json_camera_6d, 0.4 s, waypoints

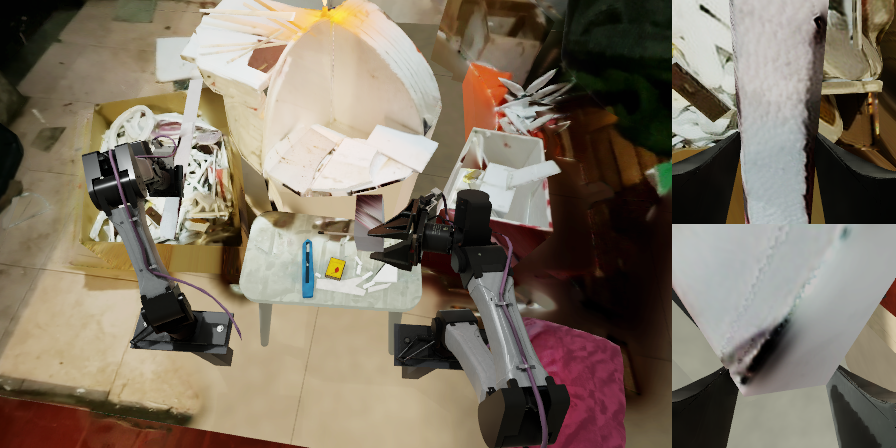R 80 37 781, -94 -13 31, 12 73 67, 62. L -532 -101 1278, -2 -3 100, 100 2 2, 53. Camera 1389, 2 -46 -89
{"right": {"position": [0.080, 0.037, 0.781], "rotation": [0.313, -0.672, 0.671, 0.125, 0.730, 0.672], "gripper": 0.062}, "left": {"position": [-0.532, -0.101, 1.278], "rotation": [0.022, -0.999, -0.028, 1.000, 0.021, 0.018], "gripper": 0.053}}

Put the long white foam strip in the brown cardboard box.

{"right": {"position": [0.078, 0.035, 0.782], "rotation": [0.313, -0.654, 0.689, 0.113, 0.746, 0.656], "gripper": 0.022}, "left": {"position": [-0.522, -0.099, 1.297], "rotation": [0.038, -0.999, -0.033, 0.999, 0.038, -0.010], "gripper": 0.013}}
